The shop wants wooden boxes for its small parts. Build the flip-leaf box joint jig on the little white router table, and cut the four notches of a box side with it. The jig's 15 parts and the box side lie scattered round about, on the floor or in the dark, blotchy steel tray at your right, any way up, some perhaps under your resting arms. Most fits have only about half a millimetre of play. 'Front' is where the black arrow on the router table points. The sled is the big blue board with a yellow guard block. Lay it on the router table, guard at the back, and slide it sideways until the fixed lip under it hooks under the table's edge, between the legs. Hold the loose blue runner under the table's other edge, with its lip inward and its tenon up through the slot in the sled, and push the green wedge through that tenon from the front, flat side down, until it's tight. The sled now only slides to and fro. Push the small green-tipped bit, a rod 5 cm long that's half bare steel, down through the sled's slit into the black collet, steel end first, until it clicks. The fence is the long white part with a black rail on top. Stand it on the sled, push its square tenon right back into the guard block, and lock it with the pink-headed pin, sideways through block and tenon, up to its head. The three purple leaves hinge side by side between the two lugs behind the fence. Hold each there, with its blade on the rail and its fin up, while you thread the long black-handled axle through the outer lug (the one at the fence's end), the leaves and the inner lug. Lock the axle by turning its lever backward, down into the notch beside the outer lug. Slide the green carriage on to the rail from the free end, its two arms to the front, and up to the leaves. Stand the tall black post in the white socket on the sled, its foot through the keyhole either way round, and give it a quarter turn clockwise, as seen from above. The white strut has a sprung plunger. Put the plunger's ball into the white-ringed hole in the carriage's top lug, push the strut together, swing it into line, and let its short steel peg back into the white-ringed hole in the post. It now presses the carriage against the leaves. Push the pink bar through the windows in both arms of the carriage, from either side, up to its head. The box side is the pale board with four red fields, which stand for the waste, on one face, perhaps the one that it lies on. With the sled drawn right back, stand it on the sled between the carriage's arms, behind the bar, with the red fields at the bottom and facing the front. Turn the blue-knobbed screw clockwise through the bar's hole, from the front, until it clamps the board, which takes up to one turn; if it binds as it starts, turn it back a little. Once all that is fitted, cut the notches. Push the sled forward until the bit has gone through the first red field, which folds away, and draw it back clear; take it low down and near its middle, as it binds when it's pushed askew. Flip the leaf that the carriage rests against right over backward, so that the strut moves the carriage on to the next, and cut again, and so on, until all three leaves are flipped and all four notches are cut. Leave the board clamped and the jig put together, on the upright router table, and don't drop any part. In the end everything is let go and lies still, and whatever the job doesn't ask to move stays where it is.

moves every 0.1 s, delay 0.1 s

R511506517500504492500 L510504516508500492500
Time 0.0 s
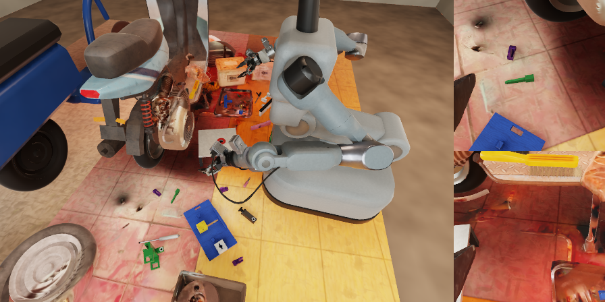C550 R515686559417556500498498600101e663633531 L477690396428558538547501588102e622648371

R523511535499508484500 L520509533516500485500
R528510546501508485500e501476527 L526509546516501486500e502491492
R530511550501506488500e503467528 L529511551514500488500e508485494
R534517552500506488500 L535515553513501487500
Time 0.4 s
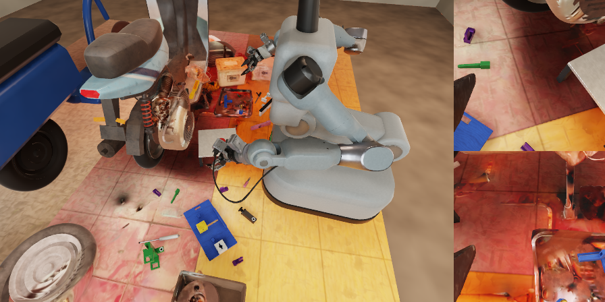C550 R525691574430572506508499600101e662627539 L487695413440562550544473586102e622646369

R534516553500507488500 L534514554514501487500
R532515549500508485500e494459536 L530512549516500485500e492477466
R530513547500509482500e485428556 L529511544518501482500e481479453
R520509528501505488500 L519510522510501488500
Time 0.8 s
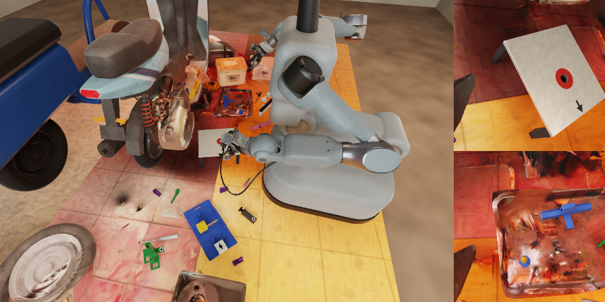C550 R537696593447584512519498598101e661615549 L499698433453559566535444575102e622640363

R509504510501501495500 L507506504502501496500
L501502500
hold
hold
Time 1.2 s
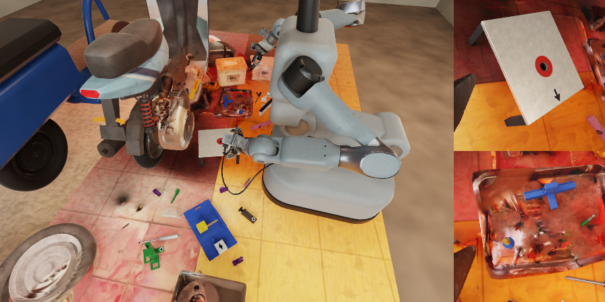C550 R540697596451586513520496598101e659603556 L501700434456560567534442574102e619635356

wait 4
R514500501500500497500 L502498477490498500500
R528499501499500494500 L505496454481497499500
R535498501498500494500e505462492 L507491443482498499500e503443473
R535497501499500495500e505462489 L508491440485499499500e506441481
R538498502500500495500 L508494434486498499500
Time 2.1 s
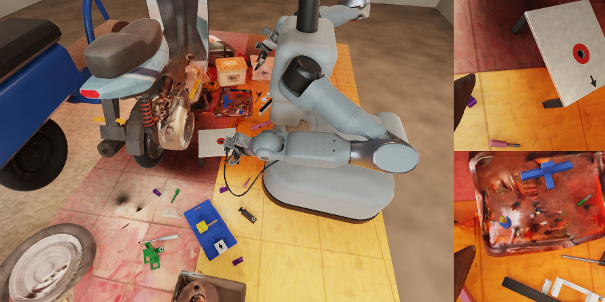C550 R552697596458590512520497598101e661595552 L503698413455574549530460587102e621620351

R537497502499500496500 L508494435487498500500
R535497501499500496500 L508495432487497500500e506447499
R536497503500501496500 L508494432486497499500e501446497
R535498502499500495500 L509495436481498497500
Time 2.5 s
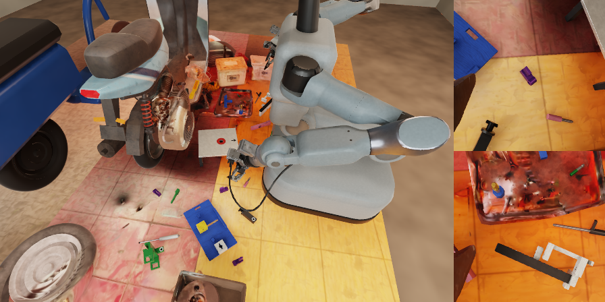C550 R569696597464593510519497598101e663585545 L506695384454583531526480594102e624601351

R535498502498500493500 L507494441478497498500
R520498502499500495500e503499492 L504495468487498500500e501479503
R507499501e504507495 L502498492497500500500e497486499
R497499500
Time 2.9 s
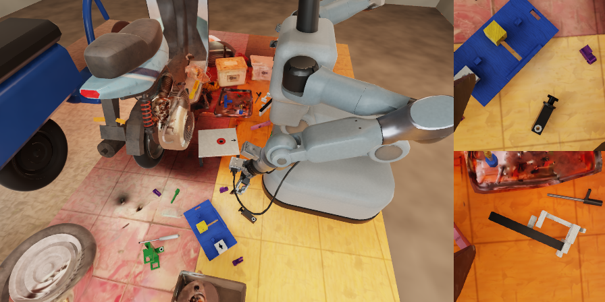C550 R576695598470595509519496598101e664582542 L507694372454587517524494597102e625593351

hold
hold
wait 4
R483500488494502503500 L492514493499510500460
R466499476489503505500 L483528486498521500460
